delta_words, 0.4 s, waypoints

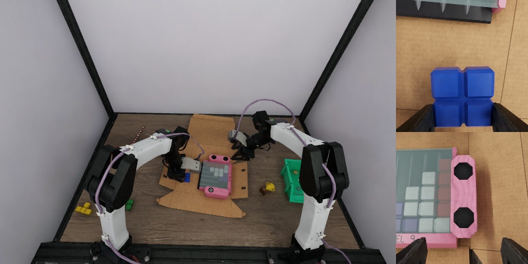R 172 702 523, -61 78 9, 15 1 99, 55. L -59 745 429, 21 98 -5, -5 -4 -100, 42. Camera 804, 1 73 68, 100 -1 0

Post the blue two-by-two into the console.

R right 0 tipaway 0 open 1 L right 17 down 22 near 3 tipaway 1 cw 5 tipright 2 close 5
